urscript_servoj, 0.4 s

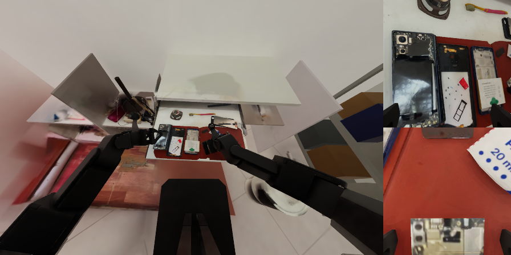R joints -17 27 64 -101 -32 -39 63, 437 -97 17, 31 13 -94, 37 -93 0, 94. L joints -9 -34 -13 115 58 14 -51, 446 204 125, 52 -48 -70, -17 -87 47, 83. Torso joints 13. Base. Camera 217 23 593, 50 0 -87, 0 -100 0
servoj([-0.2937, 0.4757, 1.1121, -1.7662, -0.5519, -0.6835, 1.1033]) # right
rq_move(16) # right
servoj([-0.1587, -0.5984, -0.2269, 2.0090, 1.0115, 0.2423, -0.8974]) # left
rq_move(43) # left
set_torso([0.013])
set_base([0.000, 0.000, 0.0000])

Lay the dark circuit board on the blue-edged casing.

servoj([-0.2902, 0.4756, 1.1121, -1.7655, -0.5519, -0.6835, 1.1033]) # right
rq_move(23) # right
rq_move(42) # left
set_base([0.000, 0.000, 0.0001])
